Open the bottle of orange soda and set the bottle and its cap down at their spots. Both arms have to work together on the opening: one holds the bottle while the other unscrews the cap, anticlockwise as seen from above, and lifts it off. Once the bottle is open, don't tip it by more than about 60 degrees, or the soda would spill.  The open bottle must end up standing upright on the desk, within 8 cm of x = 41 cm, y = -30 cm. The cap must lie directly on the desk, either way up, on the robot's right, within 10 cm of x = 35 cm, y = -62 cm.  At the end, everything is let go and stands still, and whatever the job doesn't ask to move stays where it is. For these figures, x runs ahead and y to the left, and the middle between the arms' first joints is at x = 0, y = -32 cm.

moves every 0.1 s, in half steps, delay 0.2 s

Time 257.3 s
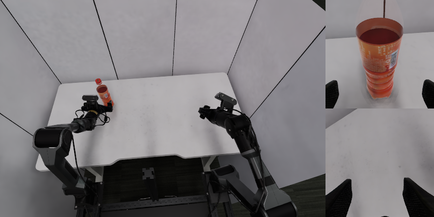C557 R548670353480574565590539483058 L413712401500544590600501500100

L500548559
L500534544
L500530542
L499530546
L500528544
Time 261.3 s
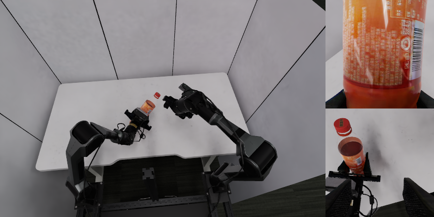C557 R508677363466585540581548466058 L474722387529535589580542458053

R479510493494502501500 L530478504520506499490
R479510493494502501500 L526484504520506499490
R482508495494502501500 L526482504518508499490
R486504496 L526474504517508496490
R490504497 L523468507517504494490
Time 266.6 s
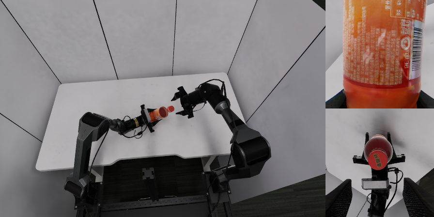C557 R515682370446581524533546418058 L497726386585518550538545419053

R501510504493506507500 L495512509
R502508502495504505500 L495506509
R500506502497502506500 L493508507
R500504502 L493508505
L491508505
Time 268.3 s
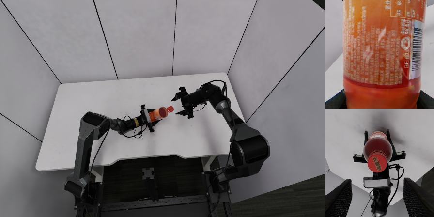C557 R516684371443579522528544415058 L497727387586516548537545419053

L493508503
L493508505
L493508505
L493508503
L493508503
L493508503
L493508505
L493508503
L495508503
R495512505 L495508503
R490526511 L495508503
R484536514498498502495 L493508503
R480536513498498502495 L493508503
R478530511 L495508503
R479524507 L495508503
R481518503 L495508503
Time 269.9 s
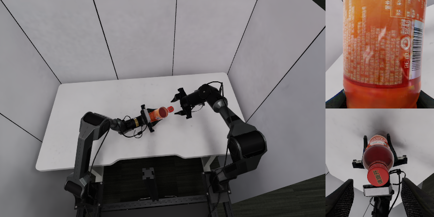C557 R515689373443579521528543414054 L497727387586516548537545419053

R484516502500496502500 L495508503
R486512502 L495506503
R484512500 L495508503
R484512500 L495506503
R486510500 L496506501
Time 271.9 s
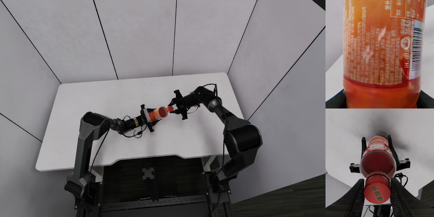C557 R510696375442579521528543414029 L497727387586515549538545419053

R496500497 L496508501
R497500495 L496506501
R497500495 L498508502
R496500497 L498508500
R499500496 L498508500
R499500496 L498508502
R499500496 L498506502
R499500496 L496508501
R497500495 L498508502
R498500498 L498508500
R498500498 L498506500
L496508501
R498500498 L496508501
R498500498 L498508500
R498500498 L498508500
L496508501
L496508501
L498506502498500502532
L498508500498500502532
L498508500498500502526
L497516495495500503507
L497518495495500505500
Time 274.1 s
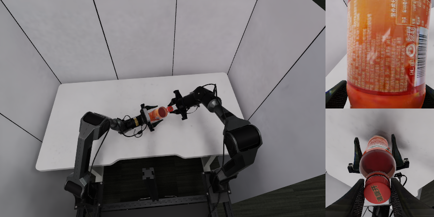C557 R510696375442579521529544415029 L497725388586513549538545420081

L497520495495500505500
L495522495493498507500
L490522497492490511500
L484522496491482517500
L477526493488472527500
L476530486487466532500
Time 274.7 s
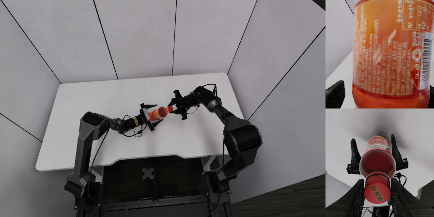C557 R510696375442579521529544415029 L496724389585512551541545421084

L480532485488474527500
L478532485488472529500
L476532482486468530500
L477532480483462534500
L477530478483460536500
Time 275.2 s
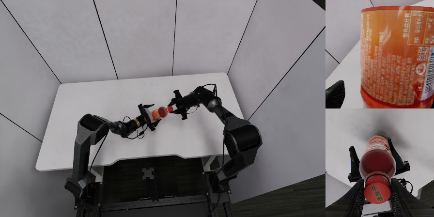C557 R510696375442579521529544415029 L493724389571523567551549429084

L479532479481460536500
L479532479481460536500
L485530480481466532500
L490524482484470526500
L494522483485480520500
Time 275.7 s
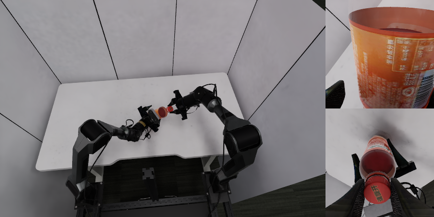C557 R510696375442579521529544415029 L489725389542538582559558443084

L499522482488488514500
L503524482488498510460
L504522484489502506460
L503514490493504503460
R502496500 L501506496498502502460
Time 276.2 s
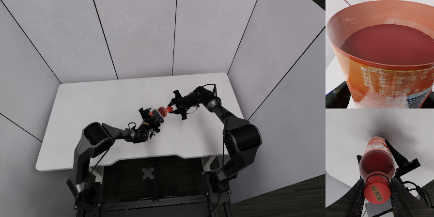C557 R509696375441579520528543414029 L488726387526546585560562449064

R502496500 L501506496498502502460
R502496500 L501506496498502502460
R502496500 L501504496
R502496500 L501504496
L501506496
L501506496
L501506496
L501504496
L501506496
L501506496
L501504496
L501506496
L500506498
L500504498
L498506498
L498506498
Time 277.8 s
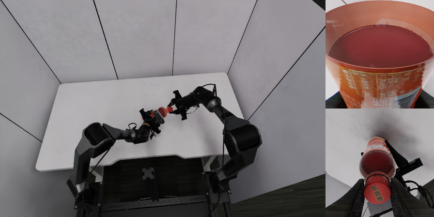C557 R510696375442579520529543414029 L489727386526546585560561448057

L498506498
L498506498
L498506498
L498506498
L498506498
L498506498
L498504498
L498506498
L498504498
L498504498
L498506498
R500498500515482496490 L498504498
R500498502528464490490 L498504498
R498498502551434481490 L498504498
R498500502566412475490 L498504498
R498500502575400470490 L498506498
R498500500577398469490 L498506498
R496498501575398470490 L498504500
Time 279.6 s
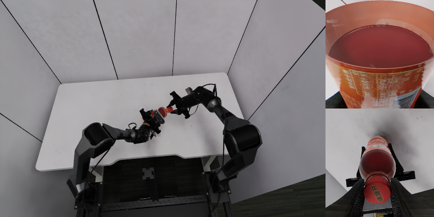C557 R509696375442579520560558445029 L489727386526547584560561448057

R496498501575398470490 L498504500
R496498499575398470490 L498504500
R496500499577398471490 L496504499
R494504497575398470490 L500504498
R494506497573398470490 L503504494
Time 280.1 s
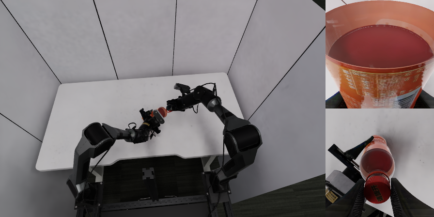C557 R508694375443579520581550531029 L488727387526547584559561448057

R494508497573400470490 L503504494
R494508499573400470490 L503504494
R494508499575400470490 L505504495
R494508499575400470490 L505502495
R500502498552432479490 L505502495
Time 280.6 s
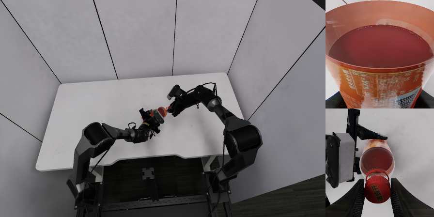C557 R508694374443579521537502593029 L488727387526547584559561448057

R507494497526466490490 L505504495
R515484492505492497490 L505502495
R524478487 L505502495
R520490489 L505502495
R511504492494502499490 L503502494
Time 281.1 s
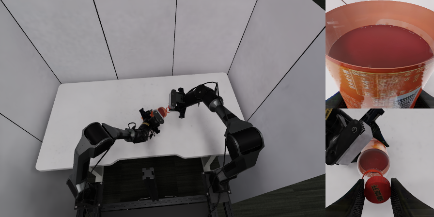C557 R509690374443578524500471596029 L488727387526547584558562447057

R503512494494502499490 L505502495
R503516496494502499490 L505502495
R503516496492502499490 L505502495
R503516496492502499490 L503502494
R501516496492502499490 L503502494
R500516498494502499490 L503502496
R500516498494502499490 L503502496
R500516498494502501490 L503502496
R501518496492502501490 L503502496
R501518496492502499490 L503502496
R501518496492502501490
R499516496494502501490
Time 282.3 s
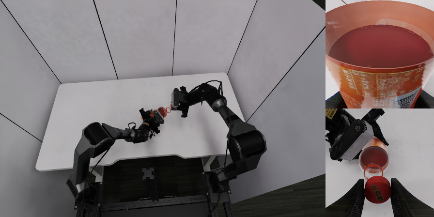C557 R511687373443579524499471596029 L488727387526547584558562447057

R499516496494502499490
R499516496492502501490
R499518496492502501490
R499518496492502499490
R499518496492502499490
R499518496492502501490
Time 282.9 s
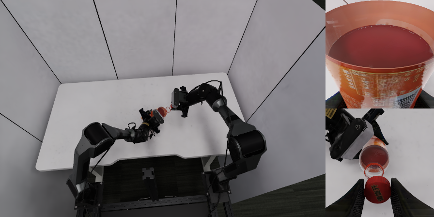C557 R512687373443579524499470596029 L488727387526547585559562448057

R499518496492502501490
R499518496494502499490
R499516496494502501490
R499518496492502501490
R499518494492502499490
R521514495492502499490 L500502498498502498490
R541512494490500497490 L498500500497502495490
R565524495488500486490 L494498501495500491490
R576536495487496478490 L492498503492500487490
R573540498487496476490 L492498503492500487490
R569554500486496474490 L490498503490502484490
R566568502484496473490 L489496505490502482490
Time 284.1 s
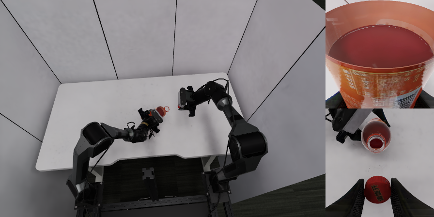C557 R522688373449583522497473596029 L487727387528547584562558447057

R566576504482496471490 L487496504490502482490
R562582505482496471490 L487496504489502480490
R560586505482496471490 L485498504489502480490
R558588504484496471490 L485498504489502480490
R554594506484496471490 L483498504489502478490
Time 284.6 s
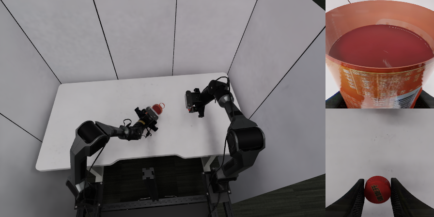C557 R535698375465592515490480597029 L485726388533547582569546445057

R550598503484496473490 L483498504489502478490
R548604503484498473490 L483498504489502478490
R544606500485498476490 L483500504489502478490
R542608500487498478490 L483500504489502480490
R538608500487500478490 L485500504491502480490
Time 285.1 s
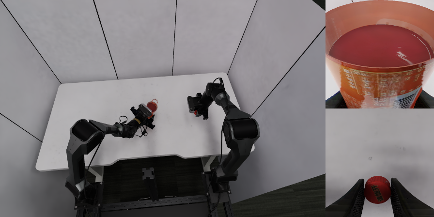C557 R545712377482598508482489598029 L481725390541546579576530443057

R533608499487500480490 L485502504491504480490
R529610498486500482490 L484502502491504478490
R521594493488500486490 L488502502494504483490
R515586492490502488490 L488502502494504485490
R510584489491502491490 L489502505496504485490
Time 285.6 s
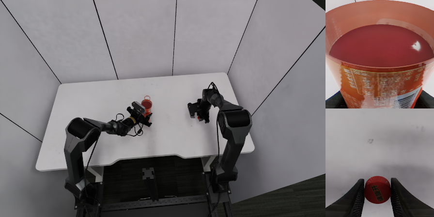C557 R552730380496600503479496598029 L478725391548545575581512442057

R508576489491502493490 L490502503496504485490
R504568486492500497490 L492502503497504490490
R502554484492500499490 L496502501
R501544482492500499490
R499534480492502499527 L500502498504502503535
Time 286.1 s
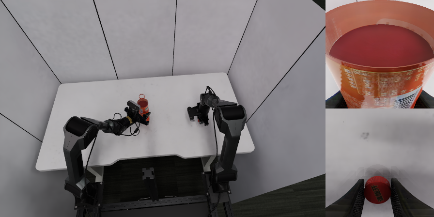C557 R554741381501600502479498598029 L475725392553543573581499442057

R499530478492502499527 L500502500504502503534
R499526478492500499521 L500502500504502503528
R499526478492500499500 L500498502504502503508
R499526478492500499500
R499526478492502499500
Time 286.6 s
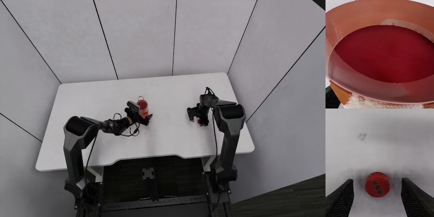C557 R554743382501600502479498598054 L475725391554543573581498441090

R499526478492502499500 L500496502
R499510476492500499500 L488492488506502503500
R499496476490500499500 L478486473
R500474474492500499500 L462472456
R500456472492502499500 L455456451506502501500
R500450474492502499500 L452452453508502501500
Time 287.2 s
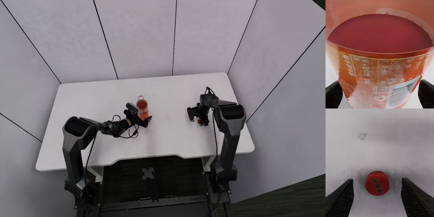C557 R554741381501600502479498598054 L474726387554544572581497441090

R499472478492502499500 L468464471508500501500
R499470476492500499500 L466460467506500501500
R498460471492500499500 L460450458
R498458471494500499500 L459450460
R498468473494502499500 L466462467
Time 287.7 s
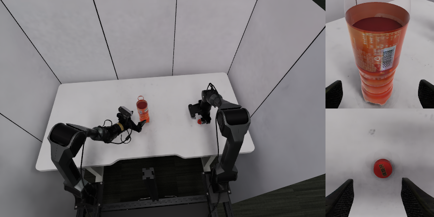C557 R555730379501600502479499598054 L466718378554543572580499440090

R497490477494500499500 L478478483
R497504481492500499500 L485490494
R496510485492500499500 L490496499
R496512487492500499500 L492498501
R496514487494500499500 L492496501
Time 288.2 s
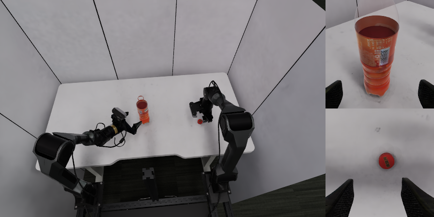C557 R555723377501600502480498598054 L463712373555542572580498440090

R496514487 L492496503
R496514487494500499500 L493496503
R496514487494500499500 L493498503
R496514487494500499500 L493498503
R496514487494500499500 L493496503
R496514487494500499500 L493496503
R498514488 L494496501
R499514490 L493496503
R501512492 L493496503
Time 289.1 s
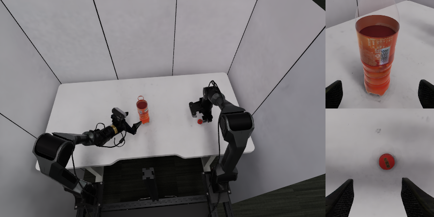C557 R555723377501600502479499598054 L462712373555542572580498440090

R501510494 L493496503
R501510494 L493496503
R501510494 L493496503
R501510494 L493496503
R501510494 L493496503
R501510494 L493496503
R501506494 L493498503
R501504496 L493498503
L496498501
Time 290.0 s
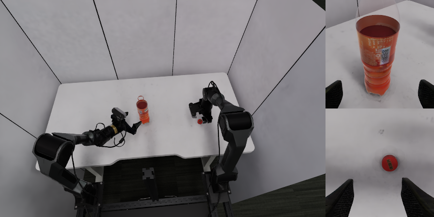C557 R555724376501600500479500598054 L462712373555542572580498440090

L496498501
L496498501
L496498501
L496498501
L496498501
L496498501
L496498501
L496498501
L496498501
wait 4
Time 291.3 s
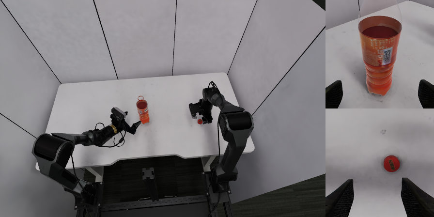C557 R555725376501600499479501598054 L462712373554542573580499440090

done
